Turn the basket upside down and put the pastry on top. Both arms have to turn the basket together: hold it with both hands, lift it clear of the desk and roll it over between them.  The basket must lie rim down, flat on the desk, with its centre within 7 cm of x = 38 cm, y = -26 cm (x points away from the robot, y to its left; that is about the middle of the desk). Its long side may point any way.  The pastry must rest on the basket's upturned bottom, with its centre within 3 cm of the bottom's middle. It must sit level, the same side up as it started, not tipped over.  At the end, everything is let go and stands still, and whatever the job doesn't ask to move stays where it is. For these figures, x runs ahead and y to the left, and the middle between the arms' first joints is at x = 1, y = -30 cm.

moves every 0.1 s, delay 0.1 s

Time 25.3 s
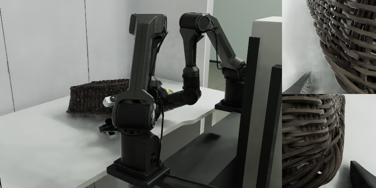C519 R498618540421544542546499589047 L471619505444552565577502564048

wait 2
R510500493499496498500 L510498493499500500500
R519500485499492497500 L520499485
R526500479498489496500 L527500478
R528498476498487496500 L527500474
R517492483498490497508 L515487485500498499500
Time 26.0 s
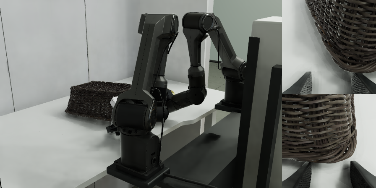C519 R505619535419548534539499592047 L480617502445550567578501563048

R506487492498494499508 L504475496500498500500
R500487498 L499473501
R500488504499499498508 L498472505499500498500
R499489509498500497508 L498472509501502496500
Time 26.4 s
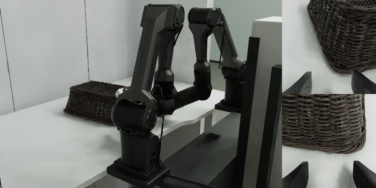C519 R506615533418548530536502593059 L481606504444546569577498564048

R499489512498500496500 L499470513503504494500
R500490515498500496508 L499470515504506494500
R500490516497500496507 L500469517505509495500
R500491517497500496500 L501469518507510495500
